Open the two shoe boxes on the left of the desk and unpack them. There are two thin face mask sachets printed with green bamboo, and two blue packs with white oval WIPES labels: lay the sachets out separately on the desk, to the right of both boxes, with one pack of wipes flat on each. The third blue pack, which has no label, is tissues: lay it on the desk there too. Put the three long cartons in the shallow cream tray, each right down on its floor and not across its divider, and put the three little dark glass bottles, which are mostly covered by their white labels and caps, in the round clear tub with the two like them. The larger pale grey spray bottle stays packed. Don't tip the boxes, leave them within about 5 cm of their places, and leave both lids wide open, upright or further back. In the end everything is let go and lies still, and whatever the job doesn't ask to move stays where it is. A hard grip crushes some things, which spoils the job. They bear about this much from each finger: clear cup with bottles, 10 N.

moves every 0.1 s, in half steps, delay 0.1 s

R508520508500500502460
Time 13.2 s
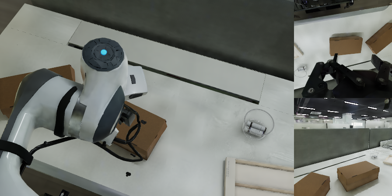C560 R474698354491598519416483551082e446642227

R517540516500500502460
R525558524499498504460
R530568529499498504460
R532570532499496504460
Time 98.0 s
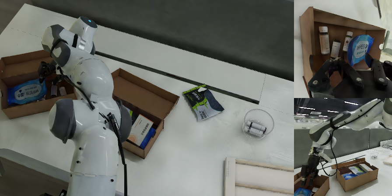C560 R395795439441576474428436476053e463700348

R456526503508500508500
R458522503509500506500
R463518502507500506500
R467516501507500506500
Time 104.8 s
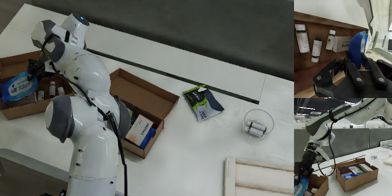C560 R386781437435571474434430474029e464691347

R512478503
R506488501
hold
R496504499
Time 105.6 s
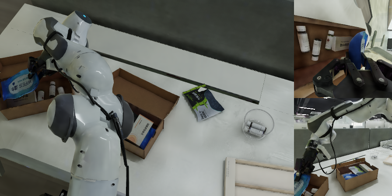C560 R388778437434571475434429474029e465689346

R499502506
R499502506
R499502506
R499502506
R499502506
R499502506
R499502506
R499502504
R499502504
R499502504
R521500497
R545500492
R567498484
R585494478
R591492467
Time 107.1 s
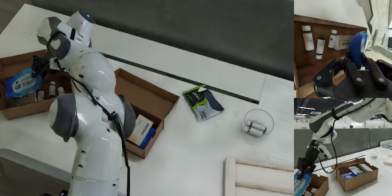C560 R394778438434571476433430475029e468688346

R592488457
R589484450
R586482446498494502490
R584482445498494502490
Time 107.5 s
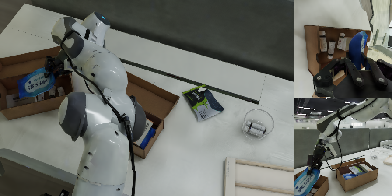C560 R406778437433571478433429476029e475685344

R585482443498494500490
R585484443498494500490
R585484443496492499490
R586484444496492499490
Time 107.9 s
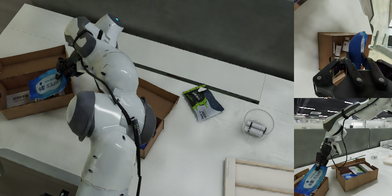C560 R418777434433571478433429476029e480681341

R586484446498492500490
R586484447498494500490
R586484447498494500490
R584484447498494500490
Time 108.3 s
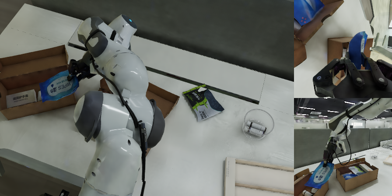C560 R430777432433571478433430476029e485678339

R583484449498492502490
R583484449498492502490
R583484451498492500490
R582484453498500500490
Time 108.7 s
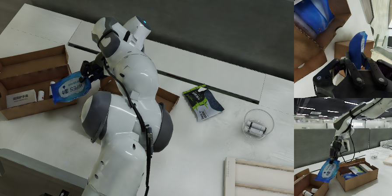C560 R442776430433570478434429476029e490676336

R582484453498506500490
R583484451498510500490
R582484453498514502490
R580486454500516502490
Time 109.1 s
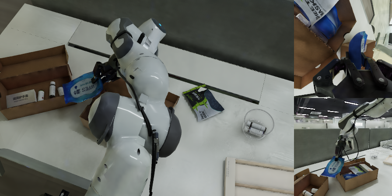C560 R454774428431570482432429481029e494674333

R579486458500518500490
R577488460500518500490
R577488460500518498490
R574488461500520498490
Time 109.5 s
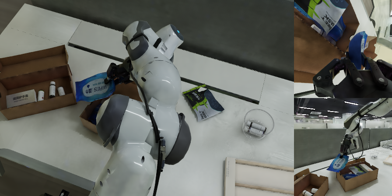C560 R465773426429570488431428488029e499671329

R574490463502520498490
R574490463502520498490
R574490463500520500490
R574490463500520500490
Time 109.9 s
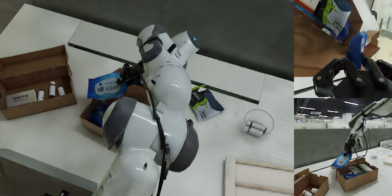C560 R477773425428570497430428496029e502668325

R573490465500520500490
R573490467500520498490
R573488467500520498490
R571488469500520500490
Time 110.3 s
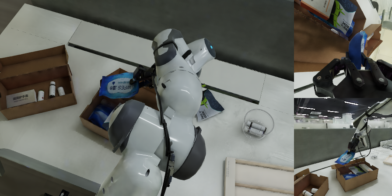C560 R490772424428570506431428504029e505666321

R571488469500520500490
R571490469500520500490e505472470
R571490469500522500490e502472472
R571490469500522500490
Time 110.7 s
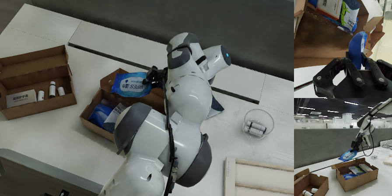C560 R504771423429569515432428514029e508665318

R568490470500520498490
R568490470500520500490
R568490470500520500490
R570490471500522500490
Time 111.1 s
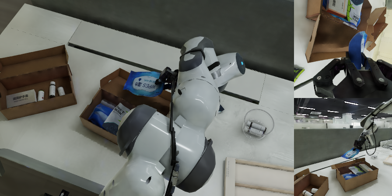C560 R515770422432569524434428521029e510665315

R572488473498522500490
R571488475498522502490
R569488477498524502490
R570488481498524502490
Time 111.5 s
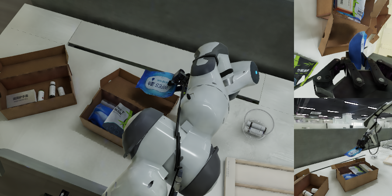C560 R527770420435569532436428527029e512664313

R571486483498524502490
R573486484497524503490
R575486486497524503490
R575492486497526503490
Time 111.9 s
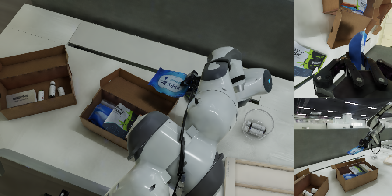C560 R539768419439569539440428535029e515664310

R576496488497526503490
R574506490497528503490
R574514492497528503490
R569530493499530504490
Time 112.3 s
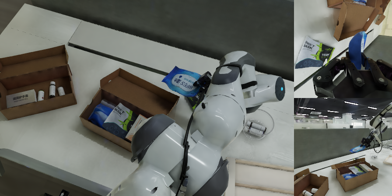C560 R551768418446570547445428543029e517665308

R567542495499530506490
R557558494499530506490
R548568494499530506490
R536574496499528506490
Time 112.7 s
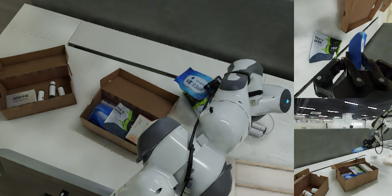C560 R561774417453569555452428550029e519668308

R526578496499526506490
R518580494499524504490
R514582493499524504490
R510578492502522502490
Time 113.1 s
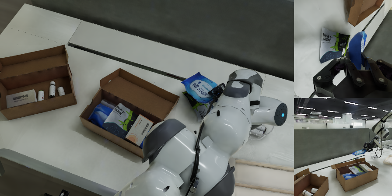C560 R565784417459569560460428556029e522673309

R504570493502518502490
R499556494502514500490
R495546493502508500490
R493536494
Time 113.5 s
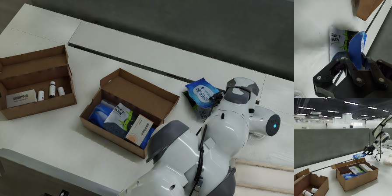C560 R567796417466569563467428561029e524678311

R493530494
R495520495
R497516497
R496516499
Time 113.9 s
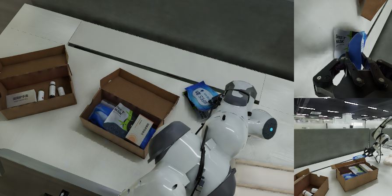C560 R567799416466570563468428562029e524680311

R498518500
R498522502506498499490
R498522502506498499490
R500518502
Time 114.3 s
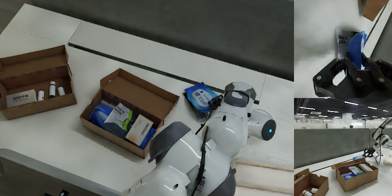C560 R567801416466569564468428561029e525681311

R498514500
R498512500
R498512500
R498512500
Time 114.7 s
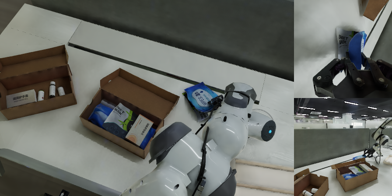C560 R567801416466569564468427561029e525681311

R498512498
R498510498
R498508498
R498508498
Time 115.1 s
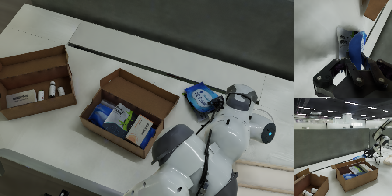C560 R567802416465567565468426559029e526682310

R498506500
R498506500
R498506500
R498506500
R498506500
R498506500498500500514
R498506500498500500511
